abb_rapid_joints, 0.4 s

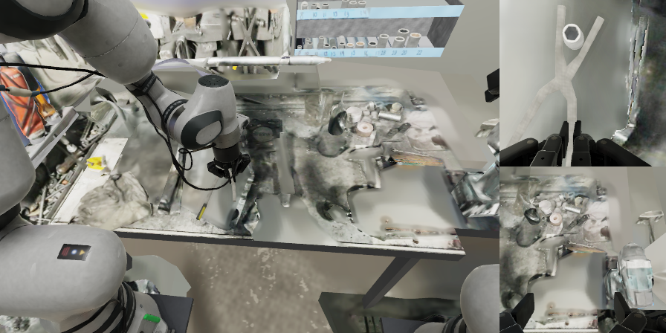R joints -2 -64 -8 -164 -6 128 -7, 350 -389 390, 49 -2 -87, 1 -100 2, 89. L joints 6 21 -22 -142 23 160 -58, 434 165 15, 0 0 -100, 35 -94 0, 10. Camera -100 1 699, 65 12 -75, 11 -99 -7
T_ROB_R: MoveAbsJ [-2.4,-64.5,-8.5,-163.6,-6.0,128.1,-6.9], vmax, fine, tool0;
T_ROB_R: g_MoveTo 89.2;
T_ROB_L: MoveAbsJ [5.5,21.1,-22.5,-142.1,22.7,160.1,-58.0], vmax, fine, tool0;
T_ROB_L: g_MoveTo 10.4;

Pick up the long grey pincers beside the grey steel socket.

T_ROB_L: MoveAbsJ [5.3,21.5,-22.2,-141.8,23.0,160.1,-58.2], vmax, fine, tool0;
T_ROB_L: g_MoveTo 37.8;
